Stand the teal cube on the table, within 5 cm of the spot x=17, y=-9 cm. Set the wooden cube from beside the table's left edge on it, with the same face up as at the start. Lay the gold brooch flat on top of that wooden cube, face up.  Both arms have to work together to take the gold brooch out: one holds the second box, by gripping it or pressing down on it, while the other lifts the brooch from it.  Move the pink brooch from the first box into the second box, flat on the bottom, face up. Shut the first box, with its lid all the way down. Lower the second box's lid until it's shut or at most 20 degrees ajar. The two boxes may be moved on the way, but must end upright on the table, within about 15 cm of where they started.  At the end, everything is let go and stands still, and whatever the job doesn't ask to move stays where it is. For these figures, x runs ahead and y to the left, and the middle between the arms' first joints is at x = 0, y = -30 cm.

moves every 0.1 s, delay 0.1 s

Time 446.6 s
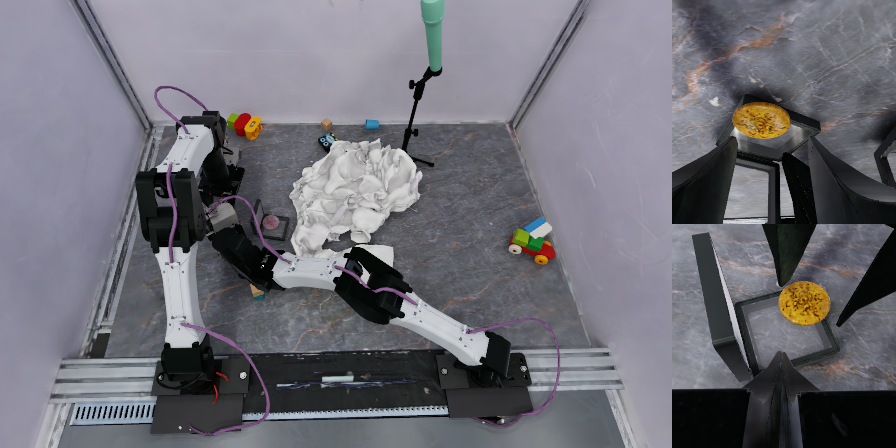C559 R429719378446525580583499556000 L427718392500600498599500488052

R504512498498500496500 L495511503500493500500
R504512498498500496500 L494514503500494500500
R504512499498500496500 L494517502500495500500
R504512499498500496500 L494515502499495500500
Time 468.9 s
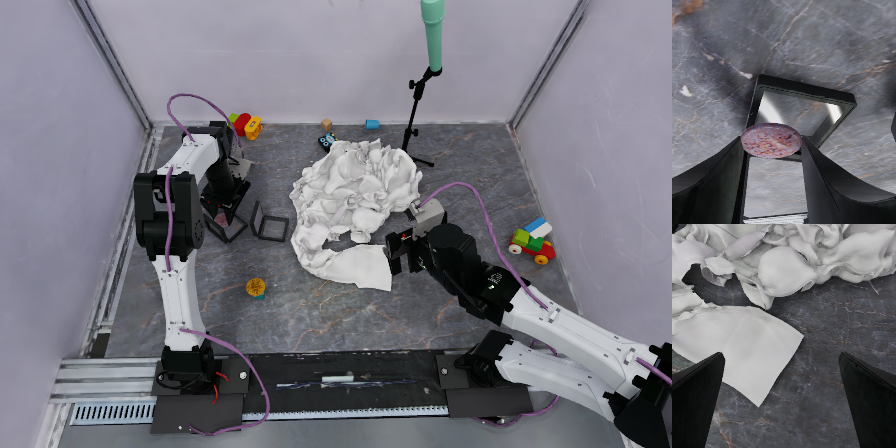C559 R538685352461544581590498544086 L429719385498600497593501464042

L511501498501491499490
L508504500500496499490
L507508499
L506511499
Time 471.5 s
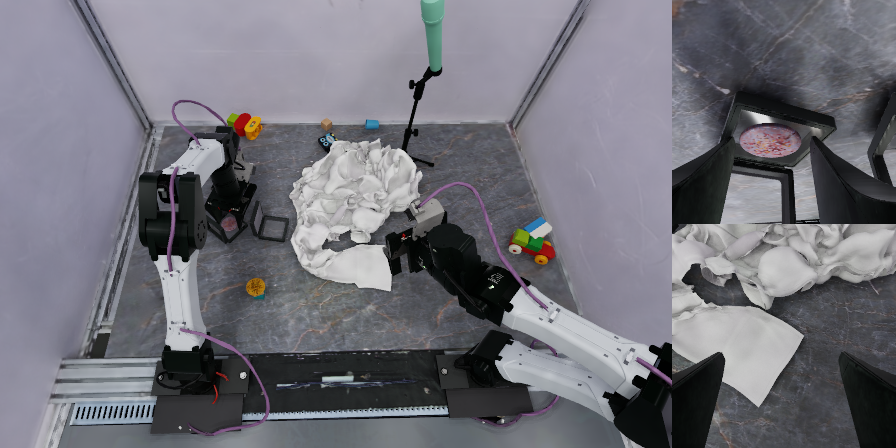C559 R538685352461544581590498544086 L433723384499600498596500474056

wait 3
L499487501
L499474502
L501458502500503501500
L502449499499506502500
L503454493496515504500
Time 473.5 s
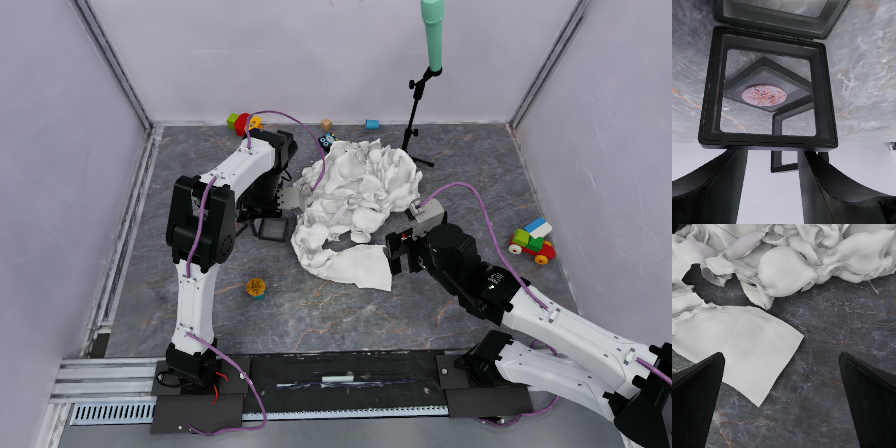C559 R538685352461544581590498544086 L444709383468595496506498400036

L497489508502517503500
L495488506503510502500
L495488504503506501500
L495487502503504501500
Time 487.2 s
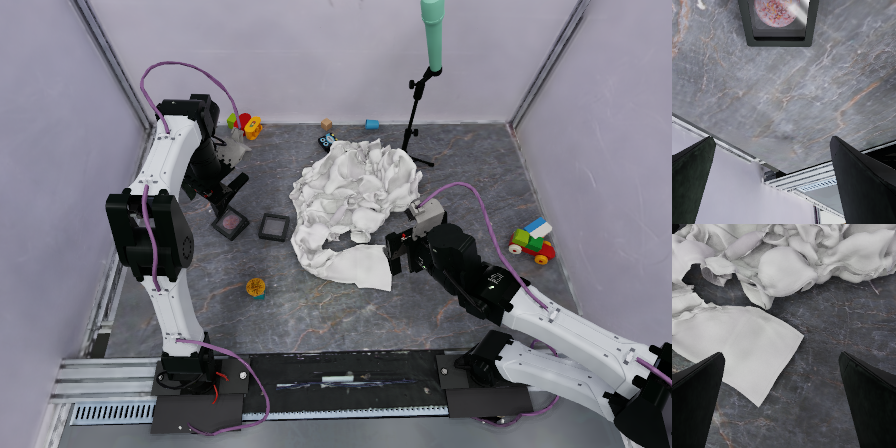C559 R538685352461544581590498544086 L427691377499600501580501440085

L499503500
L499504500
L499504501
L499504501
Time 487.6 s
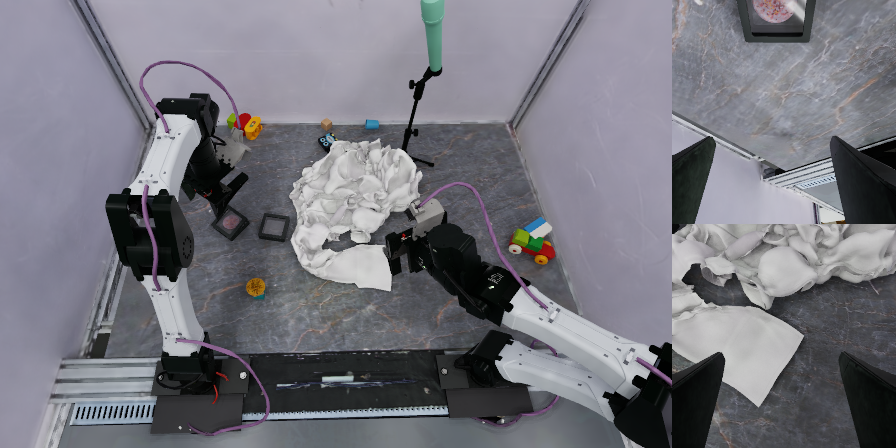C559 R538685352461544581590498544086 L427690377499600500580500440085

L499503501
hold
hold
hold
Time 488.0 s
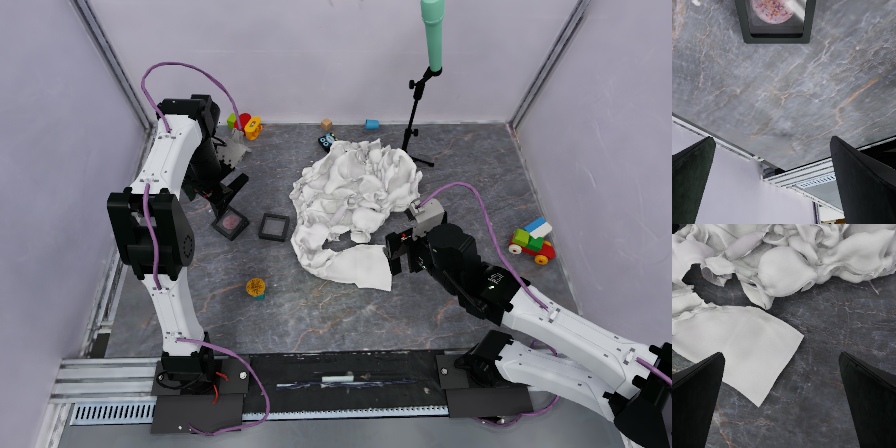C559 R538685352461544581590498544086 L427691377499600499580500440085

hold
hold
hold
hold
hold
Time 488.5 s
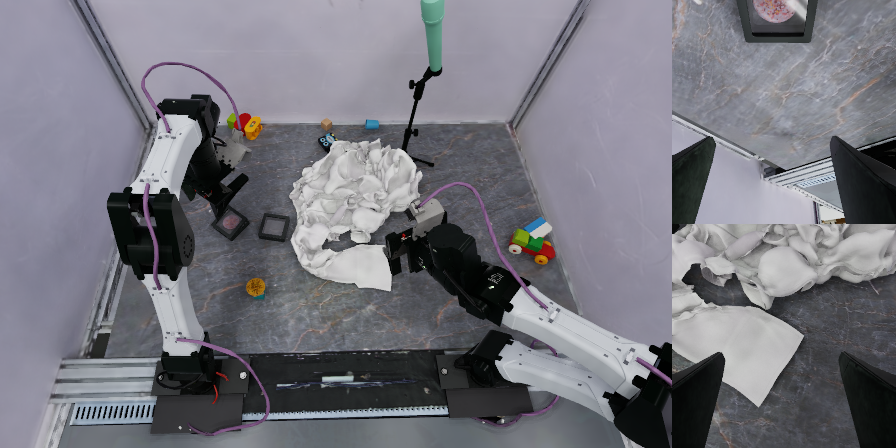C559 R538685352461544581590498544086 L427691377498600499580500440085

hold
hold
hold
hold
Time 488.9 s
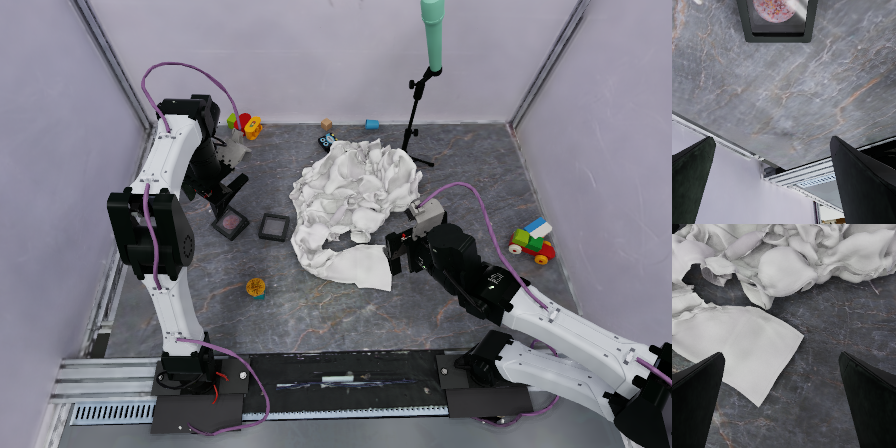C559 R538685352461544581590498544086 L427691377498600499580500440085

hold
hold
hold
hold
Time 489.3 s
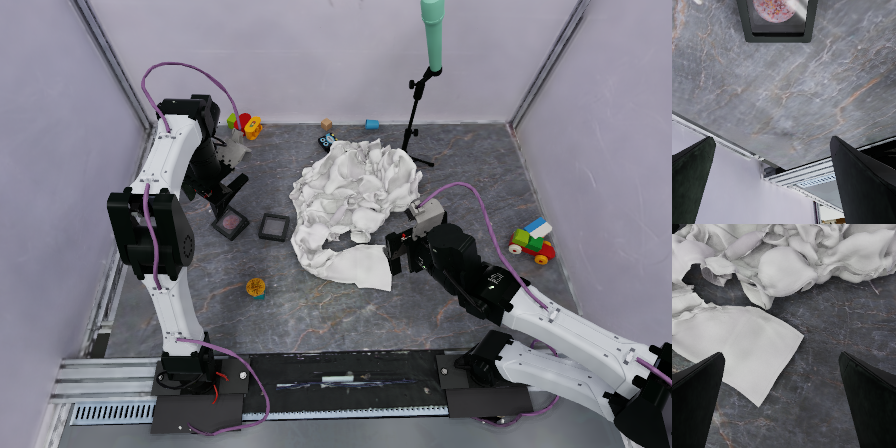C559 R538685352461544581590498544086 L427691377498600499580500440085

done
